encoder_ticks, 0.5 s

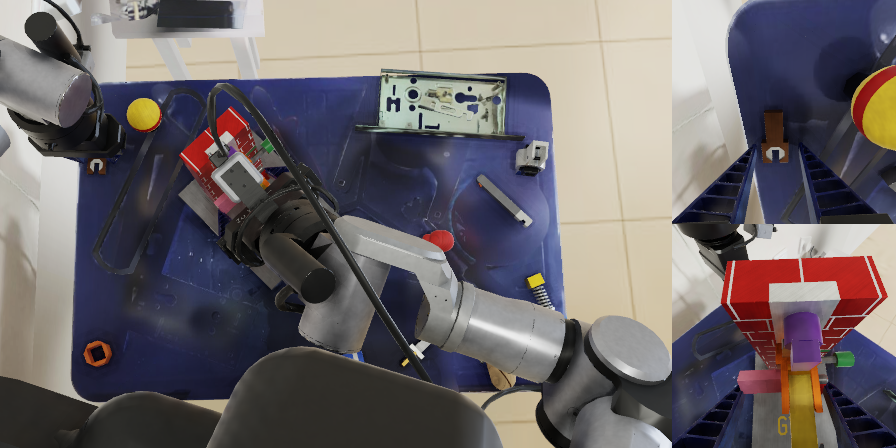R joints -55 -19 68 -104 -26 60 -57, 326 171 155, 35 61 -71, 87 -49 0, 74. L joints -32 57 -37 -66 67 70 67, 342 413 14, 0 -1 -100, 26 -97 0, 43. Camera 138 -1 1166, 18 5 -98, 28 -96 0
1417,1830,2826,862,1750,2727,1396,74,1686,2695,1632,1293,2806,2842,2809,43

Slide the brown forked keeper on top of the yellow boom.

1417,1830,2826,862,1750,2727,1396,68,1687,2696,1632,1293,2807,2841,2811,0
